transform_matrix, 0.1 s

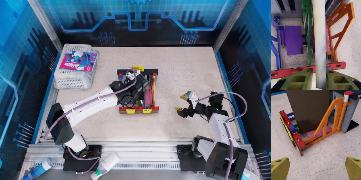R 228 -219 150, 48 79 -37, 85 -52 0, 69. L 263 8 203, 50 -22 -84, -8 -98 20, 13. Camera -151 12 970, 49 1 -87, 0 -100 -1
right matrix: 0.197 0.853 0.484 0.228 0.316 -0.522 0.792 -0.219 0.928 -0.003 -0.372 0.150; gripper: 0.069
left matrix: 0.860 -0.084 0.503 0.263 0.031 -0.976 -0.217 0.008 0.509 0.203 -0.836 0.203; gripper: 0.013

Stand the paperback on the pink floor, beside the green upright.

right matrix: 0.196 0.853 0.484 0.228 0.317 -0.522 0.792 -0.219 0.928 -0.002 -0.372 0.150; gripper: 0.070
left matrix: 0.861 -0.087 0.500 0.263 0.031 -0.974 -0.223 0.006 0.507 0.207 -0.837 0.202; gripper: 0.000
